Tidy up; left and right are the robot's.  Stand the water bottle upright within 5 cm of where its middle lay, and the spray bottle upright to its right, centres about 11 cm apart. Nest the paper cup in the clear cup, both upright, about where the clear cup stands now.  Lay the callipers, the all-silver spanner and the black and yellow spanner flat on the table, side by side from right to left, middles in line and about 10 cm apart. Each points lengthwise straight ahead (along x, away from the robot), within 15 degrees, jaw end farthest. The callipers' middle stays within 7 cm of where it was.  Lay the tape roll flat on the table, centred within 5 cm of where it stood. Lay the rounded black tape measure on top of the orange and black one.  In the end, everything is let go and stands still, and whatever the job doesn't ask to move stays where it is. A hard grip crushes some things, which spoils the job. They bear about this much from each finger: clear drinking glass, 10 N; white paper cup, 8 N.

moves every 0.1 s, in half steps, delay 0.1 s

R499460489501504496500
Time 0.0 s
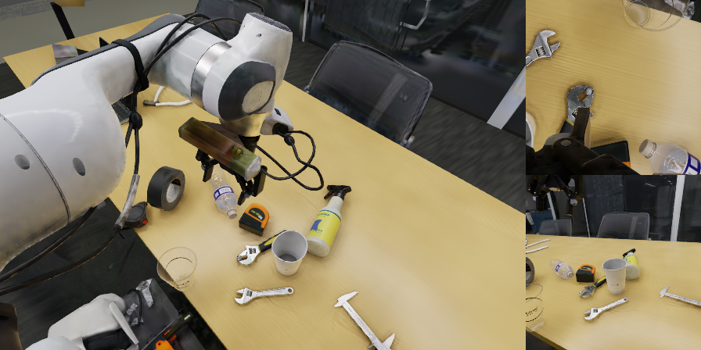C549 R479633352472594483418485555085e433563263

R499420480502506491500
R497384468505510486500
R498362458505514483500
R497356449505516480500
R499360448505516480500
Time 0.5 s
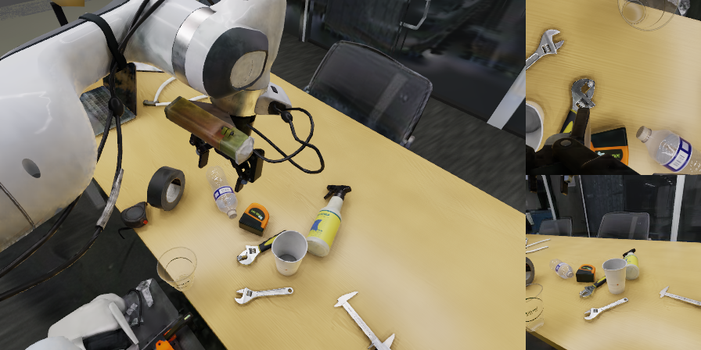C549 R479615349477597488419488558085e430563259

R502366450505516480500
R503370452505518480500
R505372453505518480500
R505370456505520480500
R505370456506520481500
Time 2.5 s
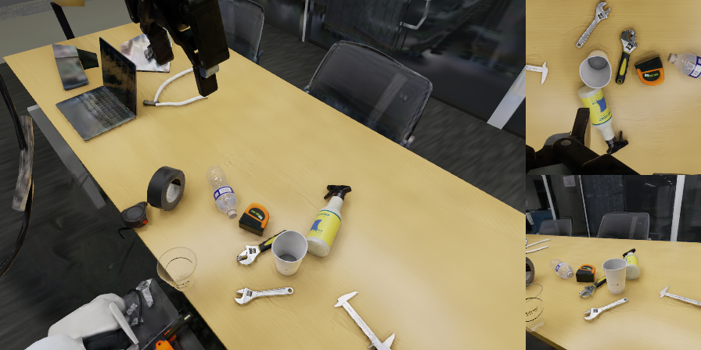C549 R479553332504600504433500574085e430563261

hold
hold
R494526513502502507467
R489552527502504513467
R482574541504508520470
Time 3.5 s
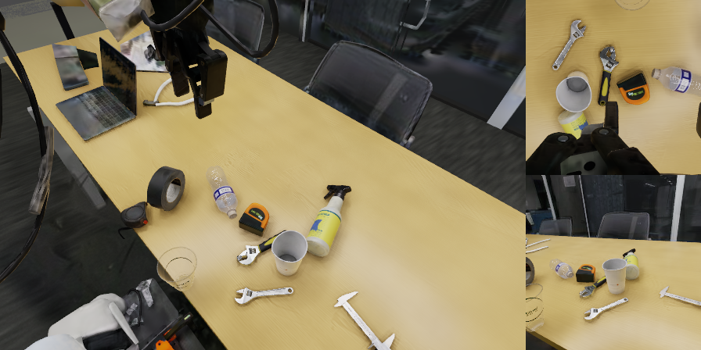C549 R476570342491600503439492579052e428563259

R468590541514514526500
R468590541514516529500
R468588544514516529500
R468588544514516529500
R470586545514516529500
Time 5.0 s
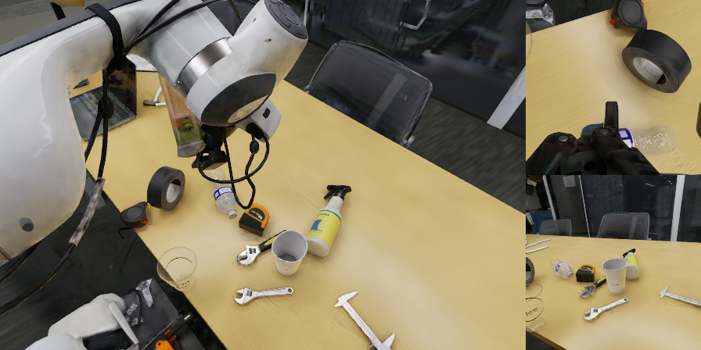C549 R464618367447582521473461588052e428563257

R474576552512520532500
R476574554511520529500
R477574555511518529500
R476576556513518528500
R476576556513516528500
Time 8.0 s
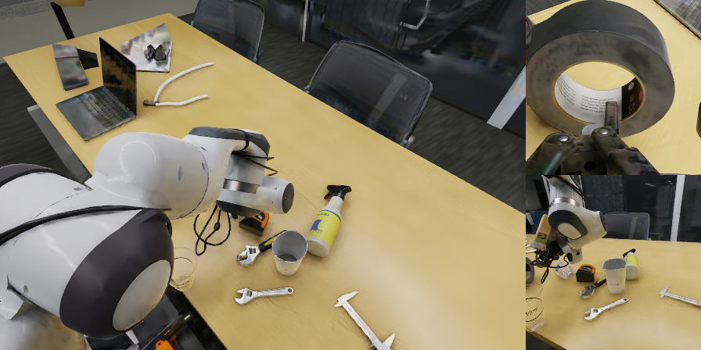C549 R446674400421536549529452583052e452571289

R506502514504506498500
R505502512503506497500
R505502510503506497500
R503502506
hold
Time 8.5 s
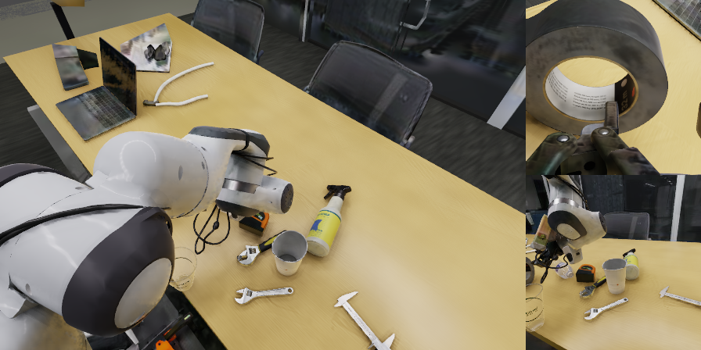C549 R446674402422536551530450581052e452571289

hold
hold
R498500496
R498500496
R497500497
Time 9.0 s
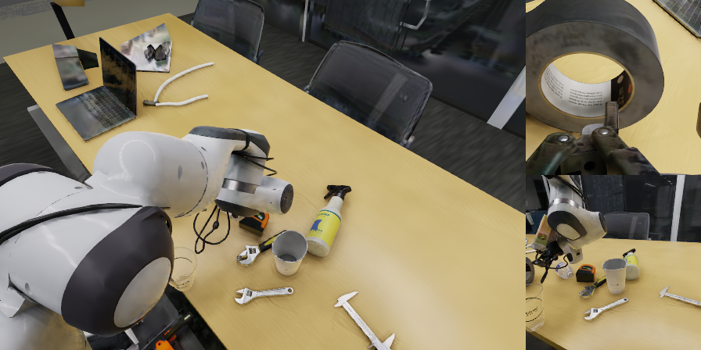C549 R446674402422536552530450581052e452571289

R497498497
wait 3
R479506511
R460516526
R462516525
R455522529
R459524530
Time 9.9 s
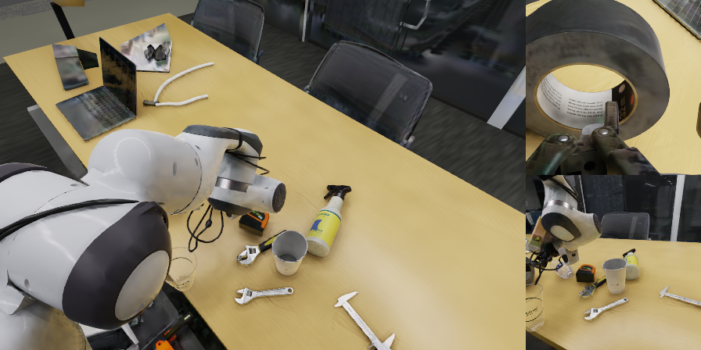C549 R441676405423537552530450581052e451571290

R462526530
R474520525
R479518524
R483514525
R484512526
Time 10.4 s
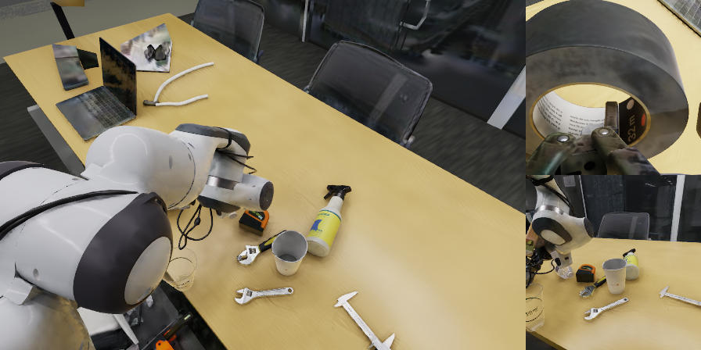C549 R435679407423537552530450581052e450572293

R483512528
R483512528
R485512529
R486512528
R487510526
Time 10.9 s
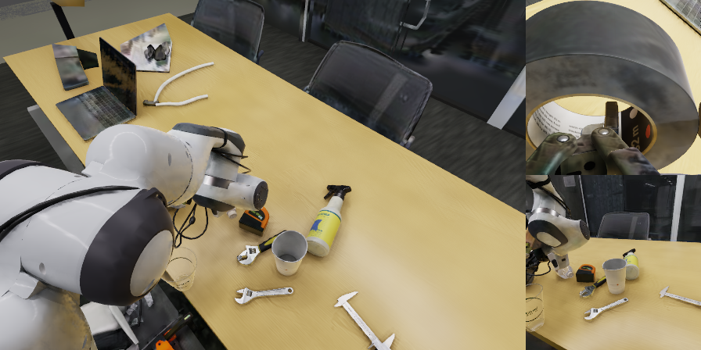C549 R432680409423537552530450581052e450573294

R493508523
R497506521
R500504518
R501502517
R501502517
R501502517
R499502516
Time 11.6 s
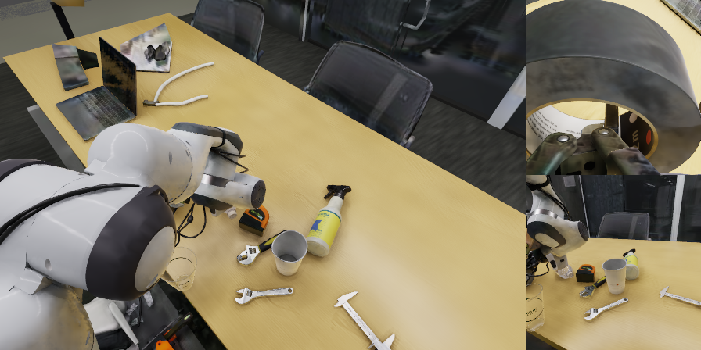C549 R431681411423537552530450581052e451573295

R501504511
R500502506
hold
R504498498
R503498497
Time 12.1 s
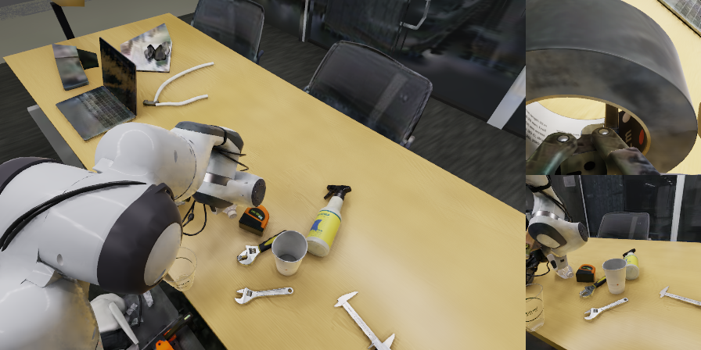C549 R431681412423536552531450581052e451574297

R501498496
R498498496
R498498496
R498498496
R498498496
R498498496
R498498496500500500460
R498498496500500500460
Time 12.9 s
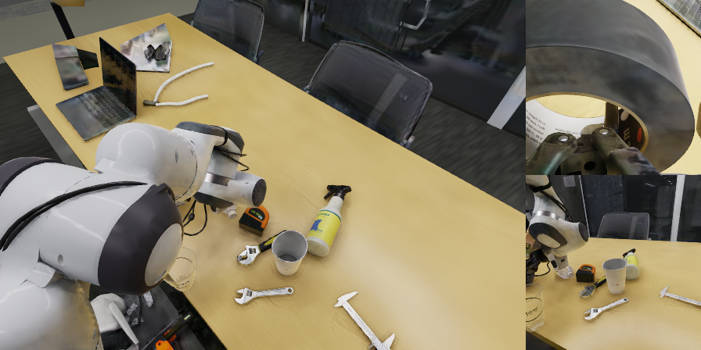C549 R431681412423536552531450581049e452575297

R498498496500500500460
R498498496500500500461
R497498497500500500469
R497498497500500500469
R498486496500500500469
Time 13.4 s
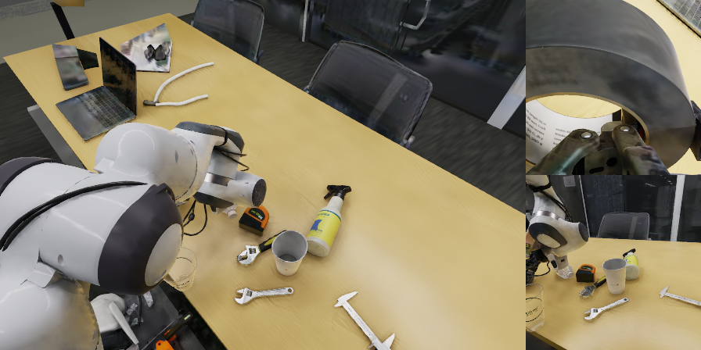C549 R431681412423536552531450581032e451574296

R498474496
R498448496500496492490
R500424497499492483490
R493428496498488466490
R487442496496486456490
R480468498496486451490
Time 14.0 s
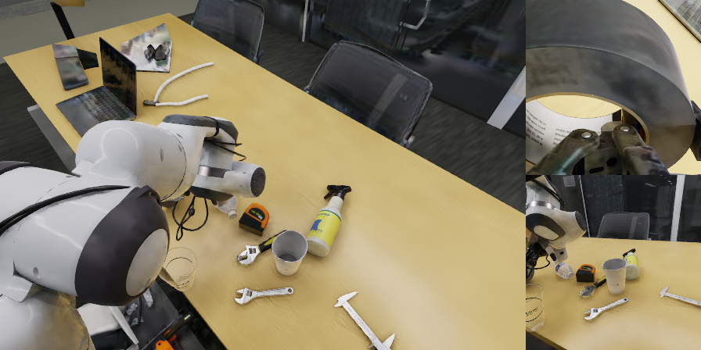C549 R432674412425545549519445581032e447571292

R476490497495484449490
R480506495495484449490
R486514495496484448490
R489514498496486448490
R490512499496486448490
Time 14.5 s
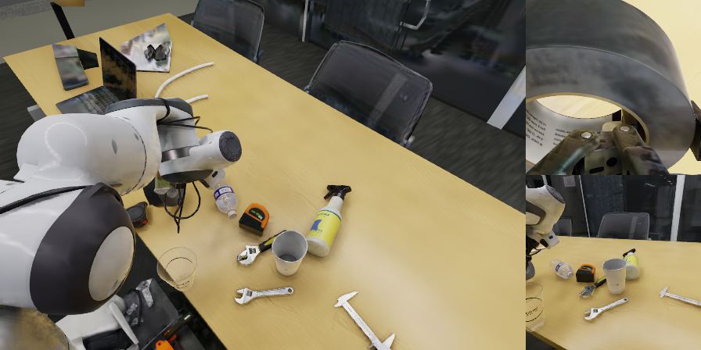C549 R428676411440569540489444582032e441568287

R489508501499486448490
R490506502499486448490
R490506502499486448490
R490506502500486446490
R492506503502486448490
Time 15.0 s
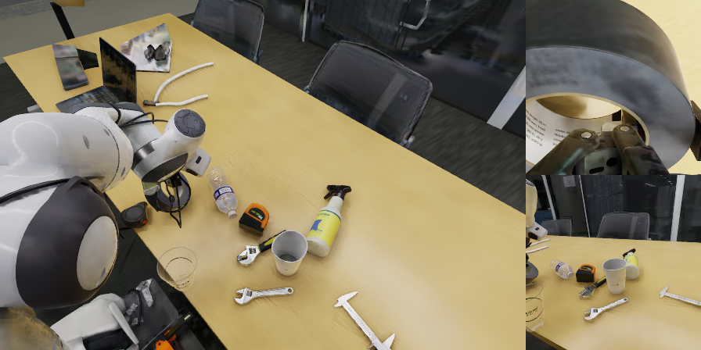C549 R426681410462587533461453579032e437567287

R489506503502486448490
R490506505503486449490
R490506505504486447490
R492506506504486447490
R490508508504486447490
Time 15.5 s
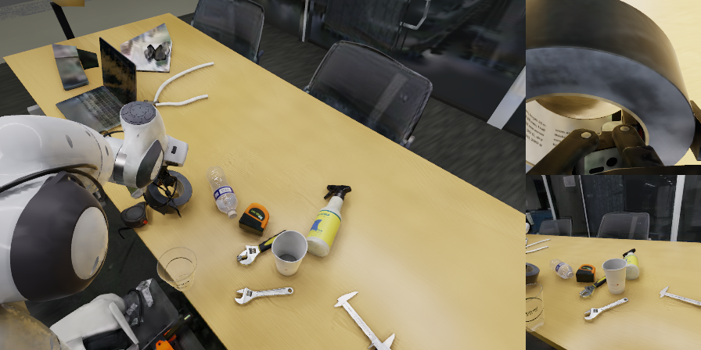C549 R423685408491595529438471573032e434567287

R491510510506486449490
R492514515504486450490
R494520516504484450490
R498524517503486449490
R501524523504490463490
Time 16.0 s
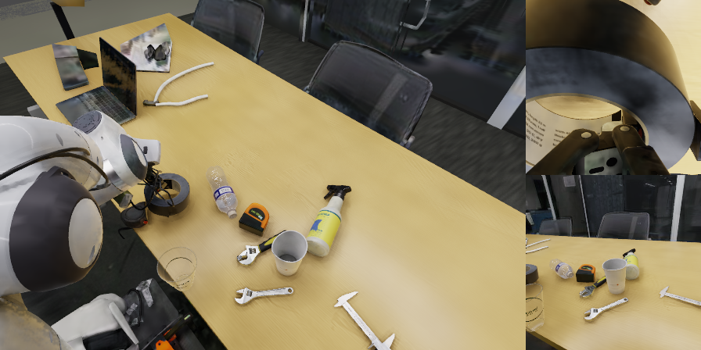C549 R421689406518593531423493564032e432568289

R503522527503496479490
R507518531502500489490
R510514531502502491490
R510512531504502493490
R506510529504502493490
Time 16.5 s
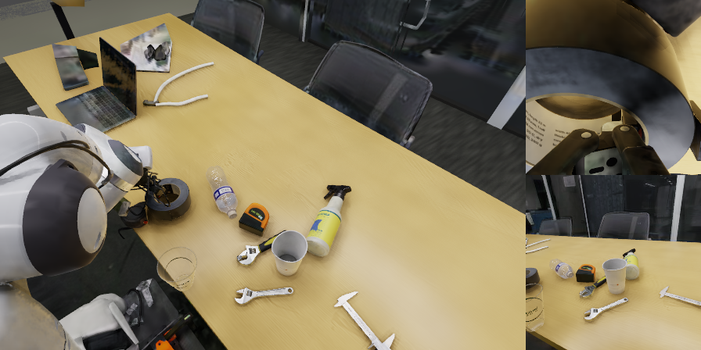C549 R421695406524592531422499562032e431570292

R501510528504502496490
R501512528504502496490
R501506528504500496490
R500500530504500496490
R500496530506500497490
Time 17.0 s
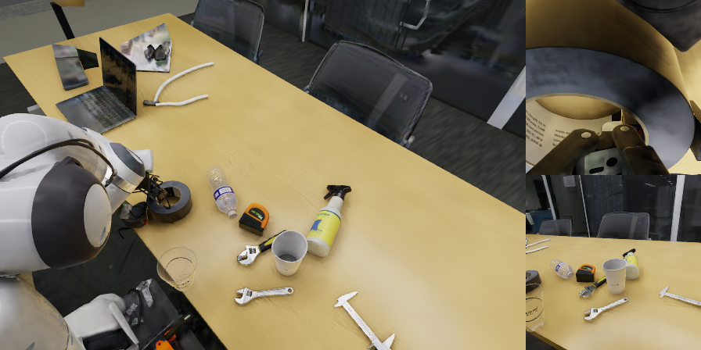C549 R421697406525592531422500563032e431571295

R501494528506500497490
R501494528506500497490
R500494527506500497490
R500496524
R498498517
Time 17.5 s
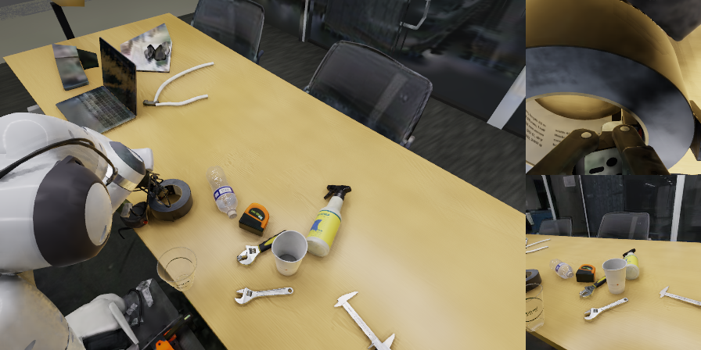C549 R421697408526591532422500563032e431571295

R499500510
hold
hold
R503498497
R501498496
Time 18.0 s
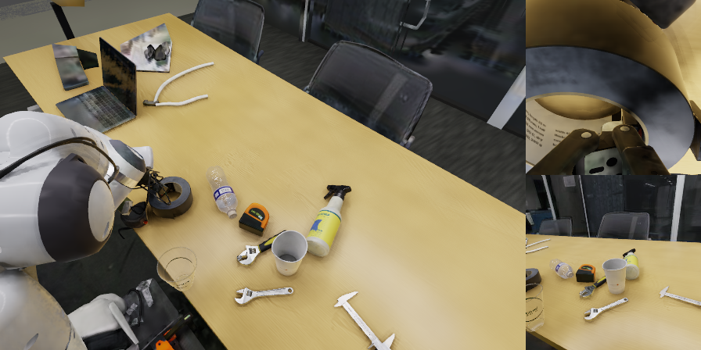C549 R421697410526591533422499563032e431572297

R501498496
R501498496
R501498496
R501498496
R501498496
R501498496
R501498496499500499514
R501498496499500499513
R501498496499500499513
R501498496499500499507
R489472479496500502500
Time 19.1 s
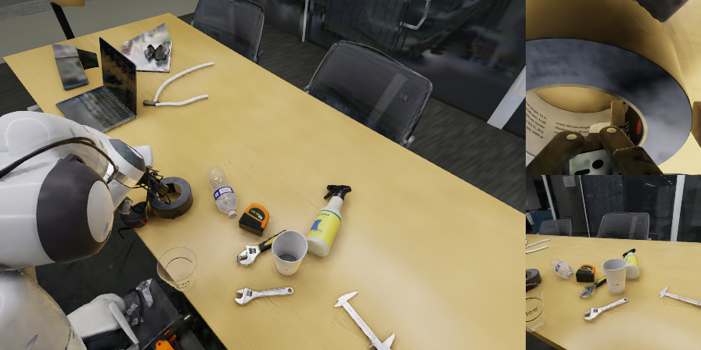C549 R421696410526590534422499563045e431571295

R478442464494500503500
R467432446485502511500
R464434432478502518500
R465450420472504526500
R467466417469504529500
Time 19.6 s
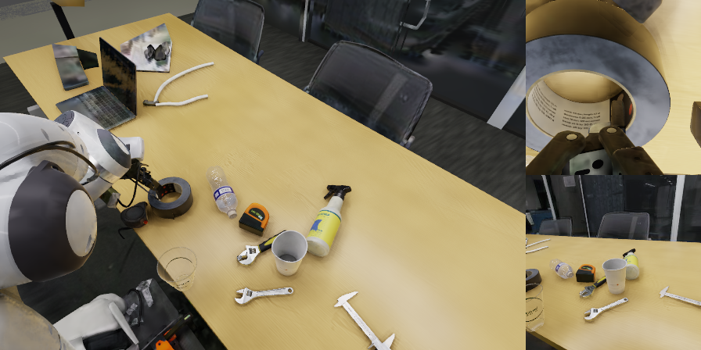C549 R415685403522594526424500565045e430568287

R480486439476502521500
R482490446478500521500
R480496450478500521500
R479496452478502521500
R484496467485500516500
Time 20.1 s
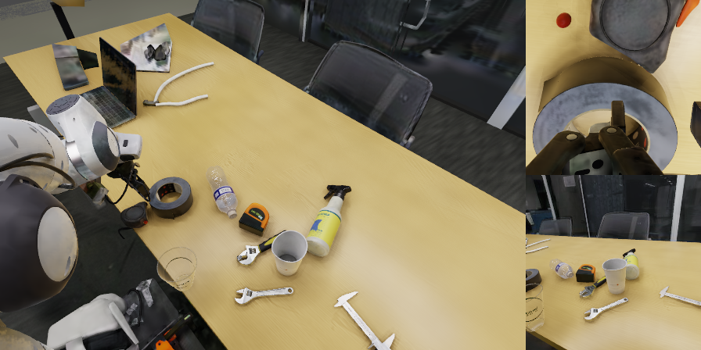C549 R412681393511599511426501567045e429565280

R484494472488500513500
R485494475488500513500
R486494477489500515500
R486494479491500513500
R488494484492500512500
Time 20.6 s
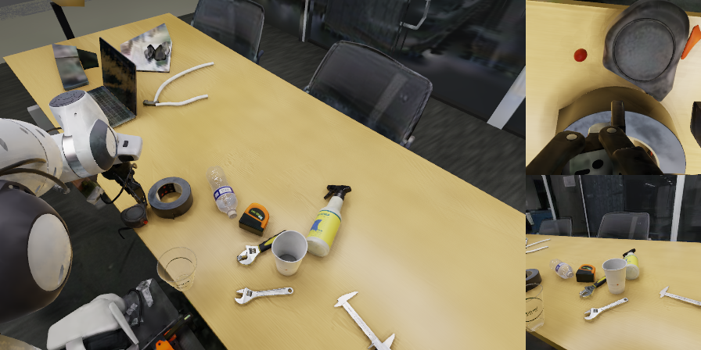C549 R410680388506600505427501568045e429565278

R488494484492500512500
R486494482492500512500
R487496488493500510500
R490498493495500509500
R491500498498500509500
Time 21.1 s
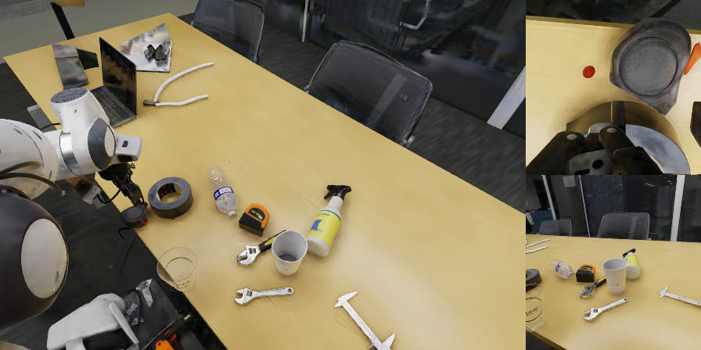C549 R409679385504600501427502568045e429564276

R492500500498500509500
R493500502498498509500
R493500502498498509500
R497500503497498506500
hold
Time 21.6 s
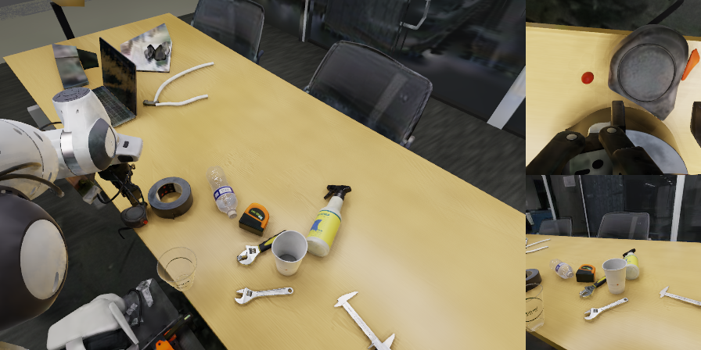C549 R408679384501600500427500568045e429564276

R497500503
R496500504
R497502503
R499502504
R500504503
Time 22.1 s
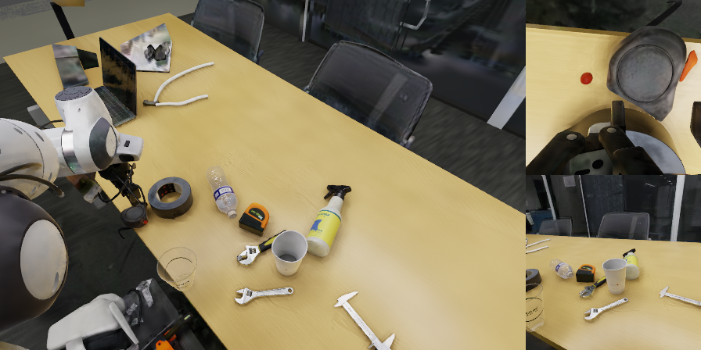C549 R408679384500600500427500568045e429565277

R500504503
R504532504500504500540
R507560507500506500540
R507578507503506500537
R506584508503506500528
R506576505504506498519
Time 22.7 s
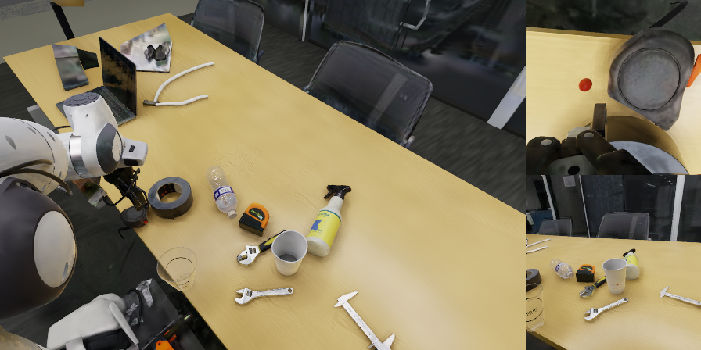C549 R408687385498600498427500569075e429566281

R504550504506506497510
R504538504507506495500
R506532503508504494500
R507530501507504493500
R507530501507504493500
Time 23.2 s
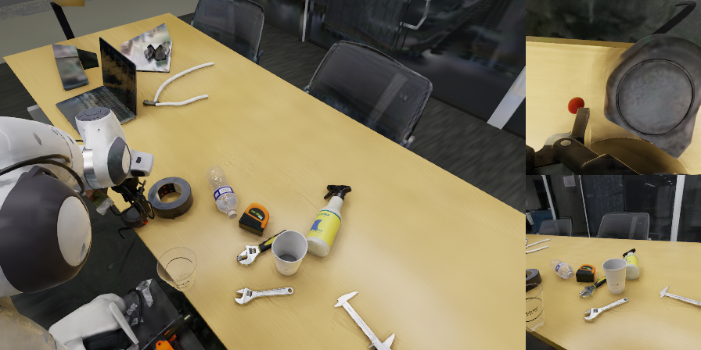C549 R408695385497600497428500569085e430567286

R507528501505504494500
R506528503507504495500
R506526503507502495500
R507526501508502494500
R507520501507502493500
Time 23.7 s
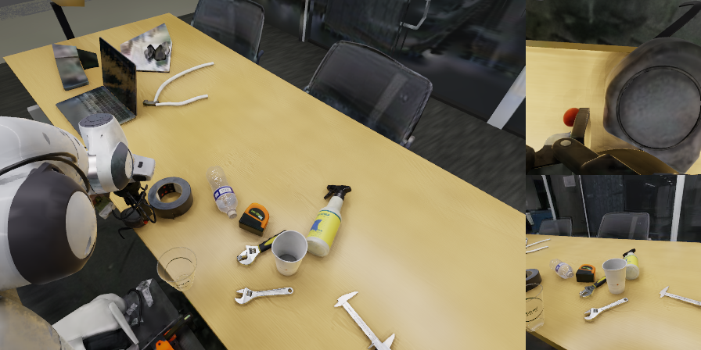C549 R408698385497600497428500569085e430568289

R507514501505504494500
R507508501505504494500
R507506504507504495500
R507504504507504495500
R507504504507504495500
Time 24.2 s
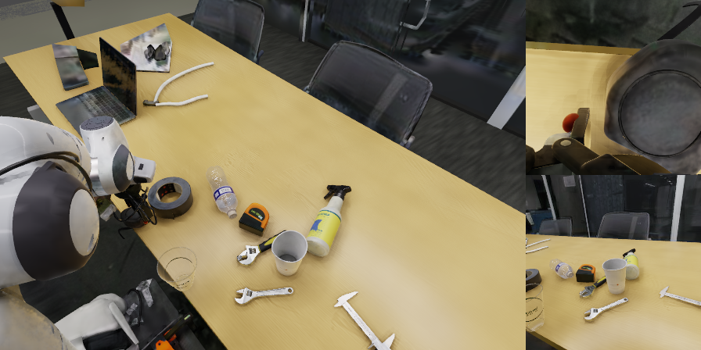C549 R408700385498600498428500570085e430568289

R506504500505502494500
R506504497
R503502497
hold
R499496499
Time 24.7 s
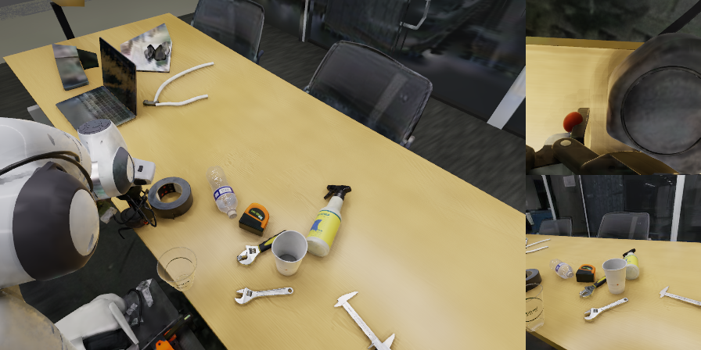C549 R409701385500600500429500571085e430568289

R499496499
R500496497
R501496499
R501496499
R501496499
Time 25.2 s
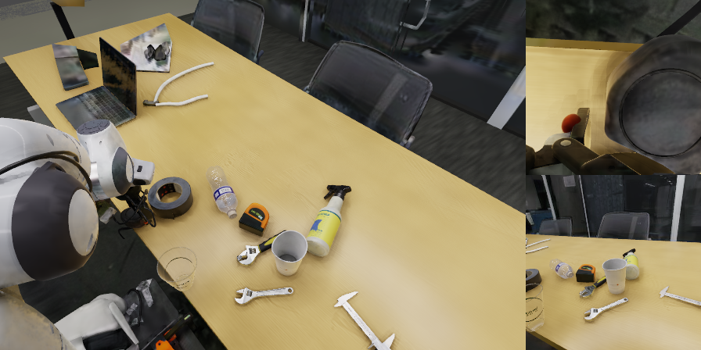C549 R409700385500600500429500570085e430568289

hold
hold
hold
hold
R501500499499500501460
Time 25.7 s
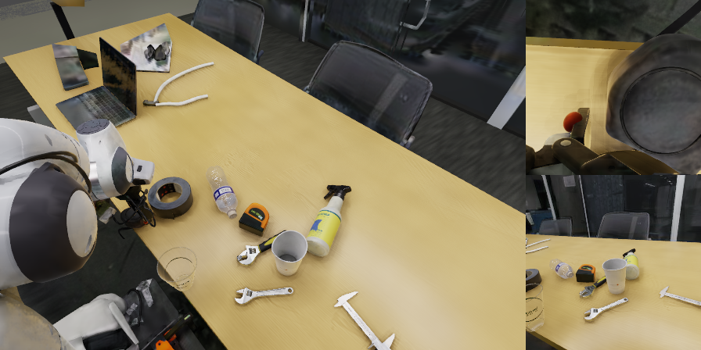C549 R409700385500600500429500570085e430568289

R500500500499500501460
R500500500499500501460
R499502499499500501460
R499502499499500501460
R499502499499500501460
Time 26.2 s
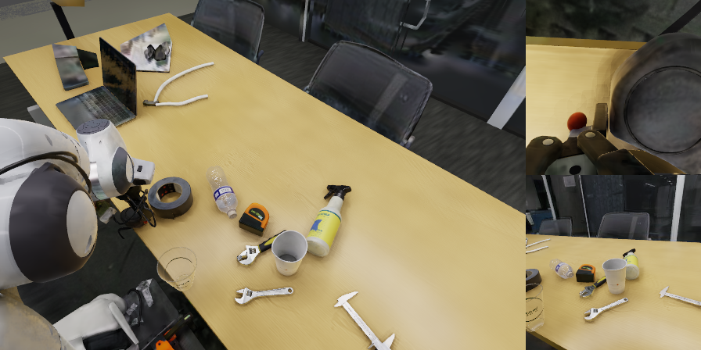C549 R409700385500600500429500570064e430568289

R499490499499500501460
R499476499
R501432499
R500388500
R514356502503492503490
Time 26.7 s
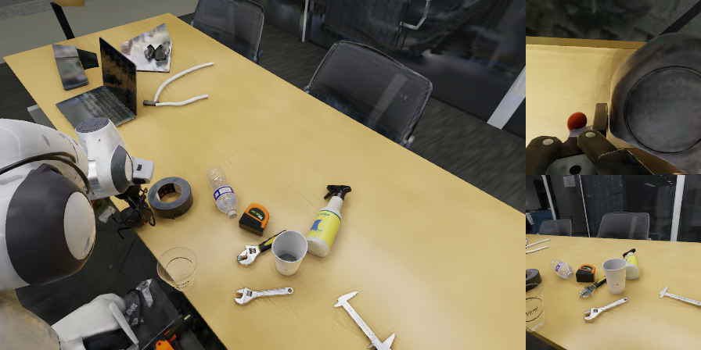C549 R410696385501600499430501571064e430567285

R527342503504486504490
R548366500504480504490
R564394498504478504490
R576430499506478505490
R582454499505476507490
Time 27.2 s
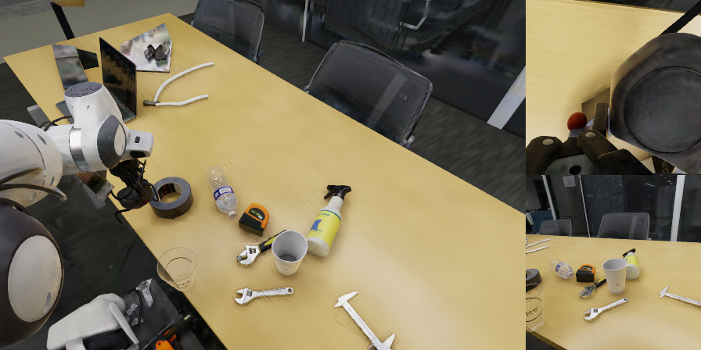C549 R418673385501600503423499564064e430564272

R585474498505476507490
R586484497503474506490
R586490497506474505490
R585492498507474504490
R586492500509472505490
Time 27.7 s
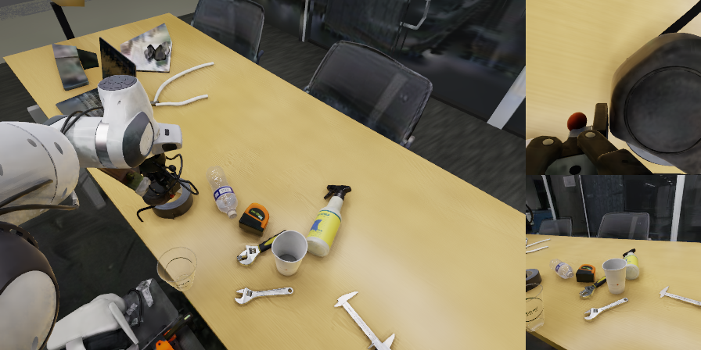C549 R436670384498600504415496552064e432563268

R587492503512472505490
R587492505512472505490
R588492507513472504490
R588494507513472504490
R588494510514472502490
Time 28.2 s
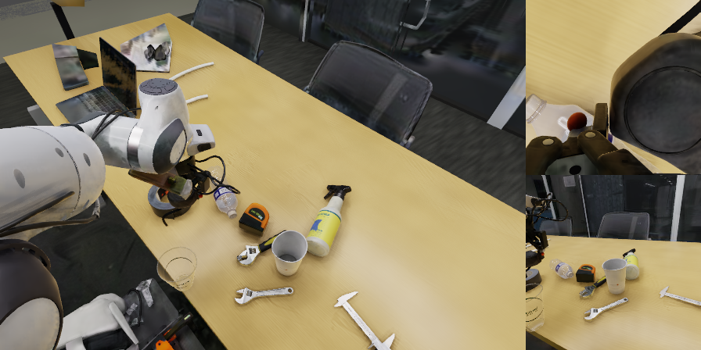C549 R453670383496600507408493538064e434563267

R588494510514472502490
R590494511513474501490
R591496512513474501490
R591496515513474501490
R595498521513474501490
